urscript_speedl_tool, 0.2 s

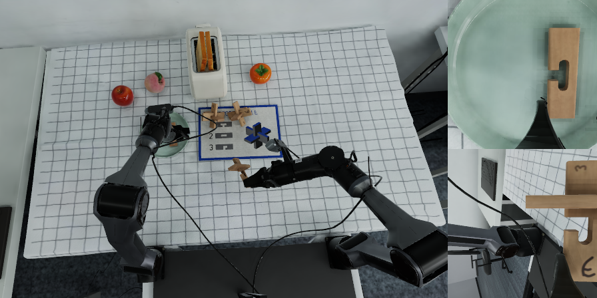R 65 767 154, -86 49 -14, 46 86 19, 28. L -195 924 346, -3 98 20, 99 0 14, 45. Camera 974, -1 95 31, 100 1 0

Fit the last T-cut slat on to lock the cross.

speedl(in_tool([0.000, 0.000, 0.000, 0.00, 0.00, 0.00]), a=5) # right
rq_move(255) # right
speedl(in_tool([-0.007, 0.003, 0.042, -0.03, 0.07, 0.00]), a=5) # left
rq_move(138) # left
